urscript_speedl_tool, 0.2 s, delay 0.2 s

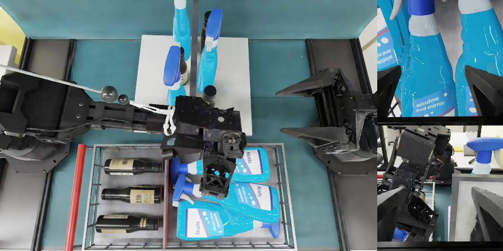R 180 372 134, -100 -3 -2, -2 -1 100, 64. L 57 548 27, -8 93 -35, 20 36 91, 64. Camera 688, 0 96 28, 100 0 0

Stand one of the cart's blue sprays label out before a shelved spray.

speedl(in_tool([0.000, 0.000, 0.000, 0.00, 0.00, 0.00]), a=5) # right
rq_move(2) # right
speedl(in_tool([-0.004, 0.009, 0.028, 0.03, 0.00, -0.07]), a=5) # left
rq_move(0) # left
